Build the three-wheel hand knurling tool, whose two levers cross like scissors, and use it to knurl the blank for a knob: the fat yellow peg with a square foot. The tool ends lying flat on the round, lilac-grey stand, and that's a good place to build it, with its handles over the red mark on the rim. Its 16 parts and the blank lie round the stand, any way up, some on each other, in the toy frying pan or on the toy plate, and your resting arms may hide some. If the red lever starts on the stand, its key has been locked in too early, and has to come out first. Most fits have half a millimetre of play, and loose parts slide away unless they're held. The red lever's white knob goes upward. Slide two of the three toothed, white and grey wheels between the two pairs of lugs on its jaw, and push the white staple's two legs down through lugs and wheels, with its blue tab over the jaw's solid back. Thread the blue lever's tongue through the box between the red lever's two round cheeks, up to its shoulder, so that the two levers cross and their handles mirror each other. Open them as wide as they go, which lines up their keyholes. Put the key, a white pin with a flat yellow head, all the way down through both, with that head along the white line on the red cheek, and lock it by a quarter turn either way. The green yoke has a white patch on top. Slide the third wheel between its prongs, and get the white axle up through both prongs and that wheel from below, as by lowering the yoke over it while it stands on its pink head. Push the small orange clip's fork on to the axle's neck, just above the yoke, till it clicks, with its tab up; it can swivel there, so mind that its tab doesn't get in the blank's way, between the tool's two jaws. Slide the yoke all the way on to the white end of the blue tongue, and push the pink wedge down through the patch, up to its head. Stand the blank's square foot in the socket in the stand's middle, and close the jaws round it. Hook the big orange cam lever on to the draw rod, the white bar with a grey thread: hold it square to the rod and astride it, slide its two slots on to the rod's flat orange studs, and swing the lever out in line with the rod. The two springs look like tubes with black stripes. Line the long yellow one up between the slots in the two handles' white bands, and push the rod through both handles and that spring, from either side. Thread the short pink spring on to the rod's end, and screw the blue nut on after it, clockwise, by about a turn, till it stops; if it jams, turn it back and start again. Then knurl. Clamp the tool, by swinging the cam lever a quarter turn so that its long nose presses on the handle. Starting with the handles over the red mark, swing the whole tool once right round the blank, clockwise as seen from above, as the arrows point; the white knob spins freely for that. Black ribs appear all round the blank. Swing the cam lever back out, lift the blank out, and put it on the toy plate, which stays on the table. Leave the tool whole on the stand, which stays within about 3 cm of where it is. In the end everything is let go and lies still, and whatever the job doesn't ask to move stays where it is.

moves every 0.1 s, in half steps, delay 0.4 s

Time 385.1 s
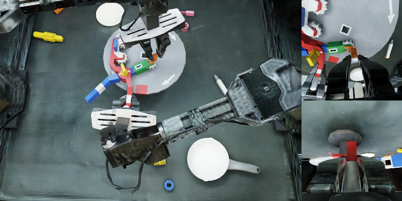C571 R484662311506569572600499493012 L501653334506599487592500540012

R494458462 L510474503500500497506
R494466459 L510446510
R494480459502494499500 L508436517500508493500
R493486465500494500500 L506436521500514490500
R495488474498492501500 L496460528497538480500
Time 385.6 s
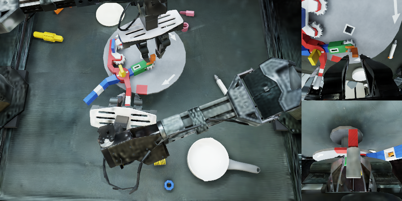C571 R485657311508569572599499489024 L500653333503599486592503539021

R497488482494492502500 L489476531494560469500
R496484485492492503500 L482484532492568460500
R500474490491492504500 L476486534494568456500
R506462501486492505500 L473490533499566453500
R509458506481490505500 L472488532504564449500
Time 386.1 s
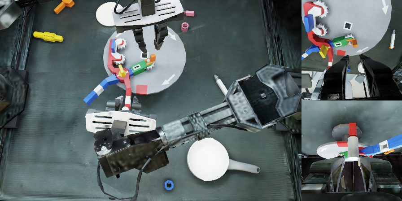C571 R485652306508569572600499490024 L497642335507598482599496513021

R521450527470492507500 L471490535509560446500
R530448545463494508500 L472490536515558443500
R544450574451500515505 L470492536521556441500
R559458591441504518505 L471494537525552441500
R569472603437514526500 L469492539533548442500
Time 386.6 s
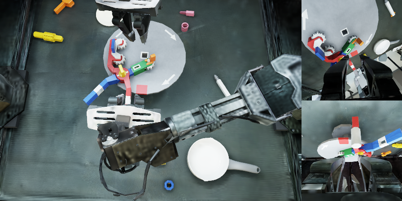C571 R487645307503577563600501494024 L489641340525592471583464458021

R571488606437522530500 L470494540537544444500
R569504603441532535500 L469498539544542446500
R568514602444538538500 L470502540550538447500
R567526600449548539500 L470504540555534450500
R563530603453554541500 L473506541559532455500
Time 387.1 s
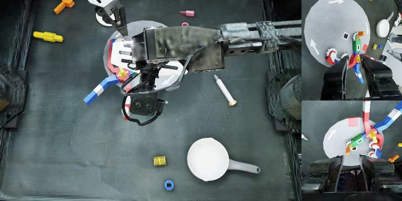C571 R499636327494595531598511486029 L481640344547583471538451422021

R558540599459560542500 L481514537554526466500
R555544601462564542500 L486520531546522475500
R551554600465568540500 L495516524526510485500
R551560602468572537500 L503510520510498493500
R548572602471572535500 L505506516500494497500
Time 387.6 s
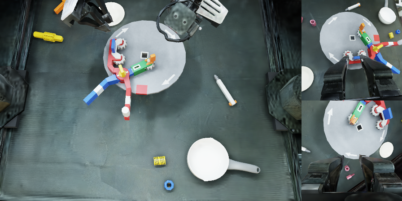C571 R517638354466594499577526441029 L472640349570570483487489401021

R547582600473572531500 L506506518499494498500
R544598597473572523500 L507504515
R539614591471568517500 L507504515
R527622575470556507500 L505506514
R519626558471546502500 L504504509
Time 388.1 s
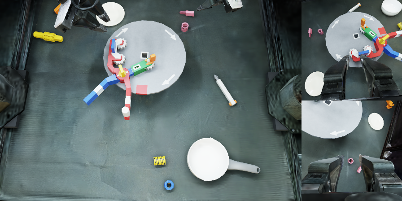C571 R530649377441581505527525407029 L470642350573567486480501402021

R508616534476532498500 L505500506
R503606523479522496500 L502498503
R499588511484516495500 L502496503
R496574505485510494500 L503496500
R497548502492506496500 L503496500
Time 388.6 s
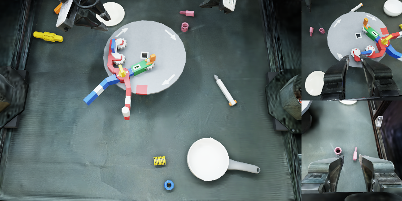C571 R536671393440578515486509401029 L471643352573567487482500402021

R494530499495502496500 L503498500
R493520500
R494516502
R494516499
R494514499
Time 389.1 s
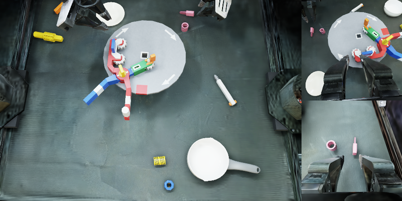C571 R537681394443581513480502402029 L471642352574567487483501402021

R493510498
R494506499
R496504498
R496502498
hold
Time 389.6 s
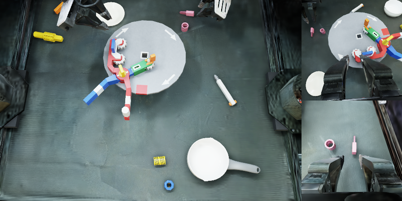C571 R537683395444582513480501402029 L471642352574567487483501402021

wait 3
R496508511
R490520520
R486528518
R483530511
R482532506
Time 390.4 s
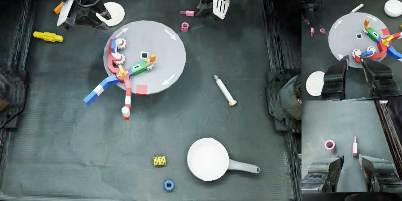C571 R536684395444582512479501402029 L471642352574567488483501402021

R481528505
R488520504
R494508502
hold
R500502497
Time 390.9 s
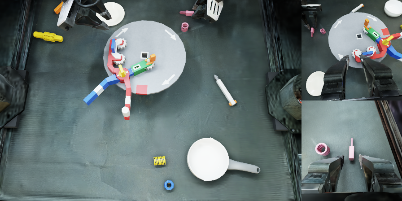C571 R532691398444582512479500402029 L471642352574567488483501402021

R503502498
R502502496
R502504496
R503502498
R502502496
R500504497
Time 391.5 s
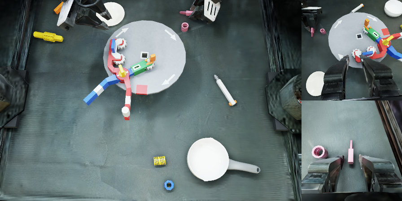C571 R531691398443581513479501402029 L471642352574567488483501402021

R502502496
hold
R500502497500500500471
R500502497500500500471
R503502498498502501485
R506502498498502501491
R504502499498502501491
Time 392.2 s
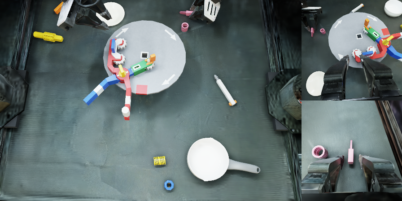C571 R531691398443581513480501402016 L471642352574567488483501402021

R504502499500500500491
hold
hold
hold
hold
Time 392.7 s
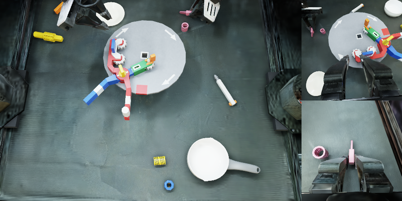C571 R531691398443581513479501402009 L471642352574567488483501402021

hold
hold
R501482502
R500464500
R495442496494512505491
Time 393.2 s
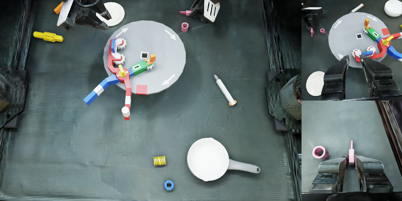C571 R531691398443581513479501402009 L471642352574567488483501402021

R490424497490522510491
R473408475476536518491
R459400456463548524491
R443398435454550525491
R437402425449550526491
R436408420448548525491
